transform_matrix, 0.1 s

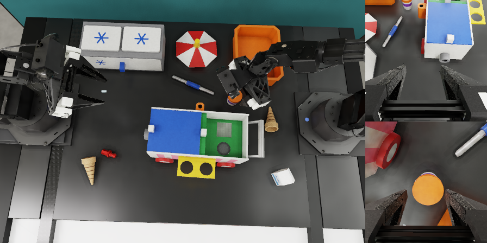R 67 -158 56, -12 22 -97, 90 44 -1, 56. L -1 206 231, -1 -81 -58, -100 0 0, 49. Camera -219 13 791, 26 0 -97, 3 -100 1
right matrix: -0.420 0.899 -0.123 0.067 0.871 0.438 0.221 -0.158 0.253 -0.015 -0.967 0.056; gripper: 0.056
left matrix: -0.001 -1.000 -0.005 -0.001 -0.580 0.005 -0.815 0.206 0.815 0.002 -0.580 0.231; gripper: 0.049

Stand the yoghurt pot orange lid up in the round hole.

right matrix: -0.433 0.893 -0.122 0.066 0.865 0.450 0.223 -0.155 0.255 -0.009 -0.967 0.050; gripper: 0.057
left gripper: 0.050
